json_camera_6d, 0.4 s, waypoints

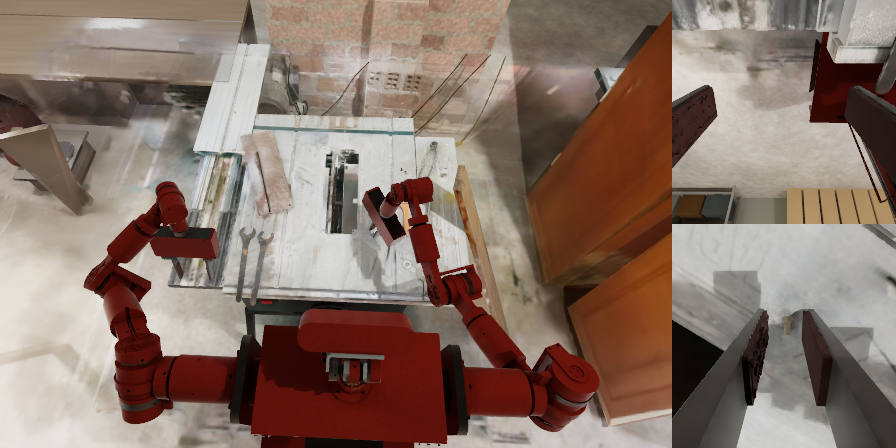R 124 24 1277, -10 34 94, 46 85 -26, 20. L -400 144 1135, -2 72 69, 100 5 -1, 80. Camera 1156, 1 -48 -88
{"right": {"position": [0.124, 0.024, 1.277], "rotation": [0.883, -0.405, 0.237, 0.459, 0.850, -0.256], "gripper": 0.020}, "left": {"position": [-0.400, 0.144, 1.135], "rotation": [0.040, -0.689, 0.724, 0.999, 0.046, -0.012], "gripper": 0.080}}

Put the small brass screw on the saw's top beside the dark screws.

{"right": {"position": [0.123, 0.030, 1.285], "rotation": [0.882, -0.407, 0.238, 0.461, 0.850, -0.256], "gripper": 0.000}, "left": {"position": [-0.400, 0.144, 1.135], "rotation": [0.041, -0.688, 0.725, 0.999, 0.048, -0.011], "gripper": 0.079}}
